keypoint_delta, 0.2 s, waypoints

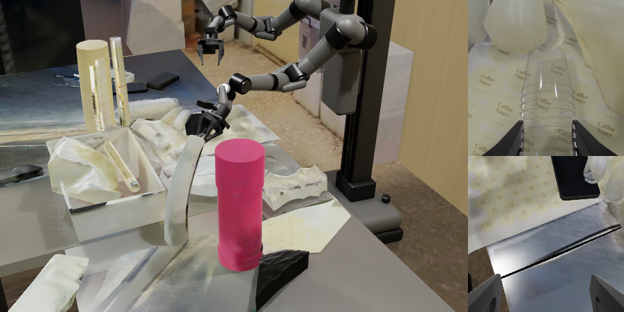R -93 824 2197, 0 59 -81, -100 0 0, 60. L -111 951 1793, -55 62 -56, -72 -1 70, 31. Base. Camera 972, 0 50 87, 100 0 0

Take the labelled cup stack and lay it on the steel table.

R500502497508500502499501499 L504495498524501477480500520 B500500500
